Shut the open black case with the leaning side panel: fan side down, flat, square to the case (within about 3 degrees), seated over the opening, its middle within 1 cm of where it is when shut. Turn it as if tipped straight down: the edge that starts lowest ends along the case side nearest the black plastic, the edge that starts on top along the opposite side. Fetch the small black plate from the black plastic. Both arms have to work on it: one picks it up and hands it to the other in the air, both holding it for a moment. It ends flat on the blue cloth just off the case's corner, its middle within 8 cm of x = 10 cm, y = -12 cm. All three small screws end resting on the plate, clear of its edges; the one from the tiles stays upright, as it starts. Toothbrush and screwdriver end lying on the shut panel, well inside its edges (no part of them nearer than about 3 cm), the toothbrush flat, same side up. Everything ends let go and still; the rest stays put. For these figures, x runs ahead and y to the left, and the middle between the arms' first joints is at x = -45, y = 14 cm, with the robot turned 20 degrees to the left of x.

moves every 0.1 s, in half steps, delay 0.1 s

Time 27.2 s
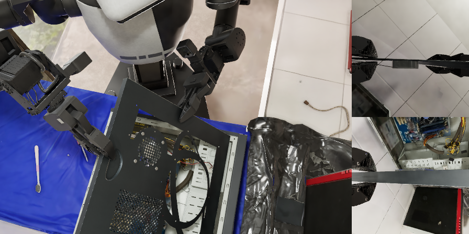C572 R467677284556565448569429486018e353659350 L507707315458475413429569514005e554715454

hold
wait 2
L505504511498502500533
L511510520494506499533
L522518519496504499526
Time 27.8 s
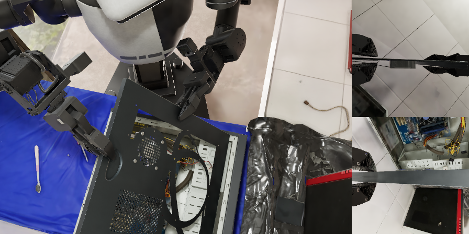C572 R466677284556565448569429485018e353659350 L506706318456472415429569514026e555714454

L524522517496504499510
L522518519496504499500
L522520517496504499500
L522518519496504501500
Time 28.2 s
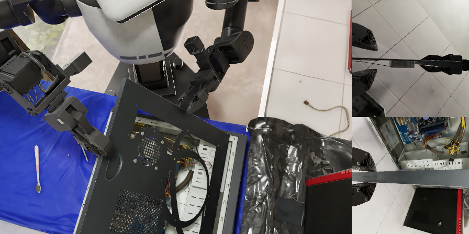C572 R466677284556565448569429485018e353659350 L510709323452467418429569514035e560713454

L522520517496504499500
L515514508
R492508501498500498490 L515514508496502499500
R486514502497500494490 L518512515494504501500
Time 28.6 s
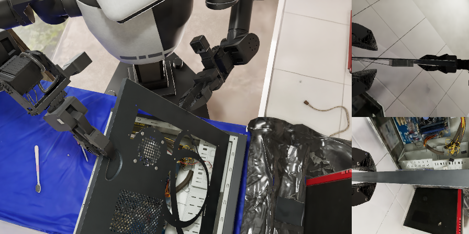C572 R466677284556564448569429486018e353659351 L512711326450465421429569514035e563712453

R479520503499500494490 L522520515496504499500
R479522503499500494490 L522516517496504499500
R479522503 L522518517494506499500
R479522503499502496490 L520518517494506499500
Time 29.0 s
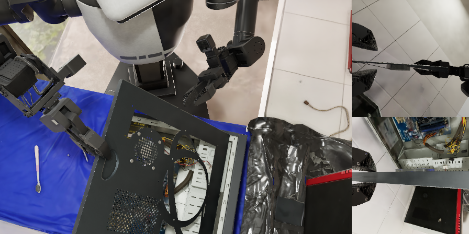C572 R463681284560560448564425488018e349658360 L515713331447459426428568515035e567712450

R477522503499502494490 L520518515494504497500e505506491
R477524505501500494490 L520516517494504499500
R479524503501500494490 L529510506494502499500
R479524503501502494490 L533506496496504499500
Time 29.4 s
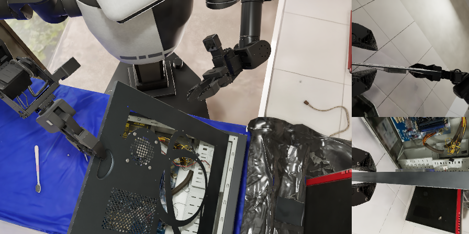C572 R460684285563557447561422489018e347657368 L518715335444456430429569515035e569713448

R479524503499502494490 L535500493494504499500
R479524503 L533500492494504499500
R481524504501502496490 L533500492494504499500
R479526503501502494490 L535500493494504501500
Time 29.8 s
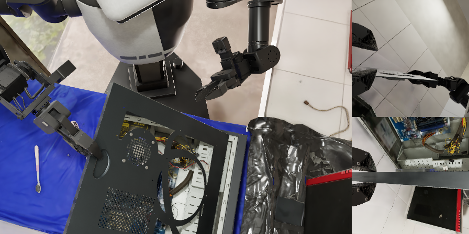C572 R456688286565553446557419489018e346656375 L524714335441453435429569515035e574713443

R479526503501502494490 L535502493494504501500
R479526503501500494490 L531502492494504499500
R482526502499500494490 L531502492
R482526502499502494490 L531500492
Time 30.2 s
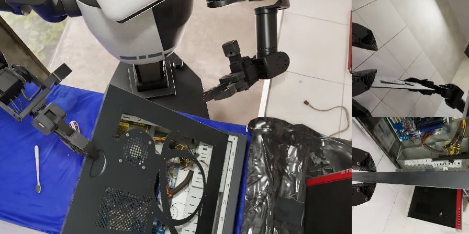C572 R453693286569549446553415491018e346655381 L530714334439449440429569515035e578714437

R481526504501502494490 L533500492
R481526504501502496490 L535500493
R481526504501502494490 L535500493e528482486
R481528504501500494490 L533498494e530480486
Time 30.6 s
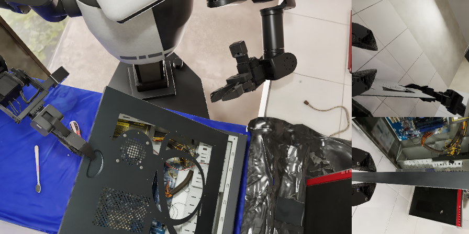C572 R450696287570545445549413491018e346654384 L536713334439449439429569514035e581713435

R481528504501500494490 L529502496
R484526502501502494490 L529502494
R483526504501502494490 L531500492
R484526502501502494490 L533498494
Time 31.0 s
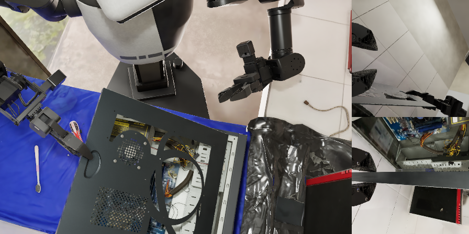C572 R448701288573541445545411492018e346654387 L541713333438449440429569515035e586710432

R484526502501502494490 L535498495e524480483
R484528502499502494490 L535498493e527478481
R484528502499502494490 L529502494
R484528502501502494490 L529502494
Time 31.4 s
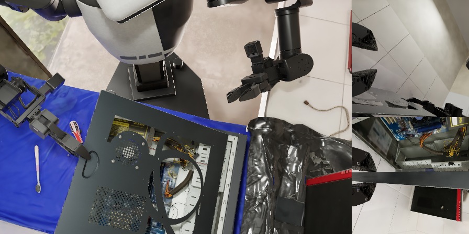C572 R445706288575537444540409493018e346654388 L548712333439449439429569514035e590707429

R484526502501502494490 L531500494
R484526502501500496490 L531500494
R486528502501500496490 L533500494e523480481
R488528502499502494490 L533498494e525476479
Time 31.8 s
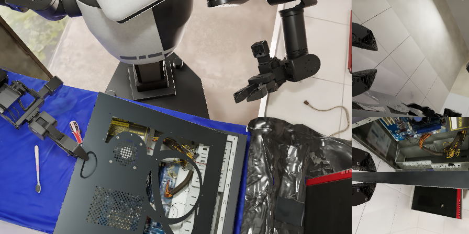C572 R443710289576533444536407494018e346654388 L554711333439449439429568514035e592705427

R488528502499502494490 L529500494
R488528502501502494490 L529502494
R488528500501500494490 L531500494
R488530500501500494490 L533498494e517482480
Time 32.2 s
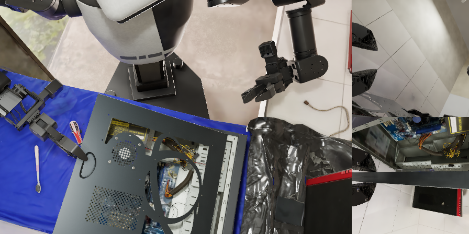C572 R440716289578528444531405495018e346655386 L560711332439449439429569515035e595702423

R488528502499502494490 L533498494e519480478
R488528502499502494490 L529500494
R488530502501500494490 L517502496
R490530501501500494490 L507502495
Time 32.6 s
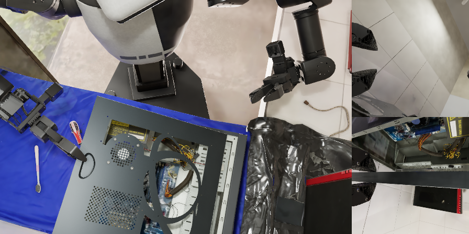C572 R439721290579524444526404496018e346657383 L565710332439450439429569515035e598699420

R490530503499502494490 L503502496e515478490
R490532503499502494490 L504500497e520470489
R490532503501500494490
R490532501501500494490 L498504500
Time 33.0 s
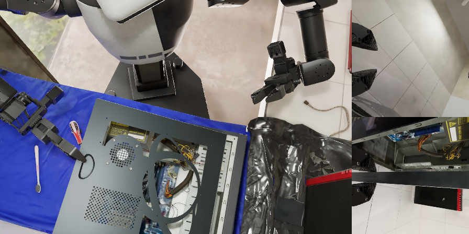C572 R437726290580519443521402497018e346659380 L566710331439449439429569514035e600696419

R490532503499502492490 L500504500
R492524503 Le518470486
R494522501501500496490 Le518468484
R494526499499500494490 L492502503
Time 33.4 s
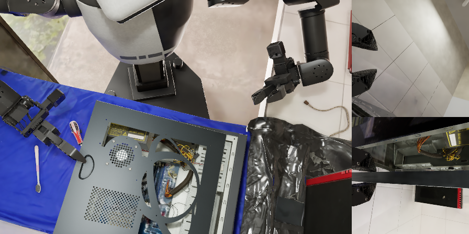C572 R436731290581515443517401498018e346661376 L566710331439449439429569513035e601695418

R494530501499500494490
R494530503499500494490
R492532503499502494490
R494532501499502494490 Le510484489
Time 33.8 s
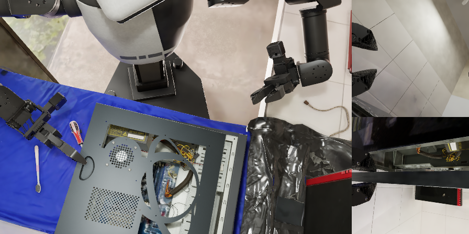C572 R435737291582509443511401499018e347665371 L566710331439450439429569514035e601693417

R494528501501500494490 Le510484489
R494522501
R494520501501500496490
R496522501499502496490
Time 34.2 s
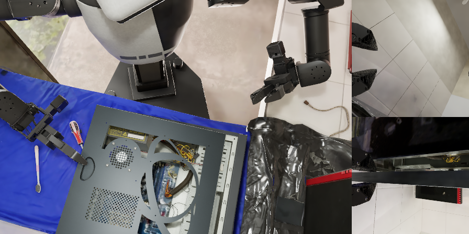C572 R434741291582506443508400500018e348668368 L565710331439450439429569514035e602692417

R496522501499502496490
R496520499
R496516499501500496490
R496516499
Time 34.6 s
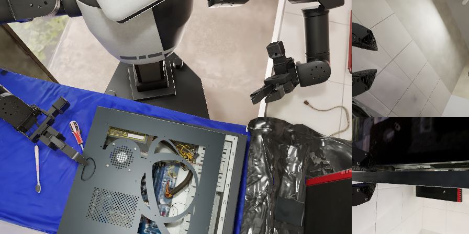C572 R434745291582503443504400501018e349671364 L566710331439450439429569514035e602691417

R496514501500500498490
R498514502500500498490
R498512502
R498512500500502498490
